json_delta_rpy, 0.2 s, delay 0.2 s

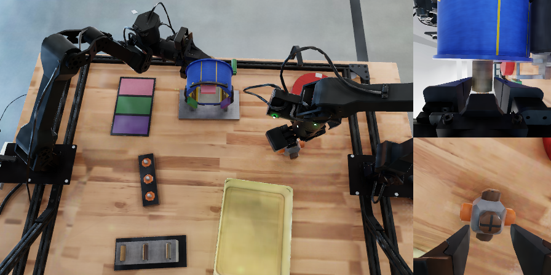R 75 -228 105, 9 -1 -100, 42 -91 4, 37. L 289 18 130, -32 -95 1, 1 -1 -100, 30. Camera -232 -10 863, 37 3 -93, 4 -100 -1

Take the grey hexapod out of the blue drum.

{"right": {"position": {"x": -3.4, "y": -1.9, "z": -3.2}, "rotation": {"roll": 2.9, "pitch": -7.5, "yaw": -1.3}}, "left": {"grip": 0.00}}
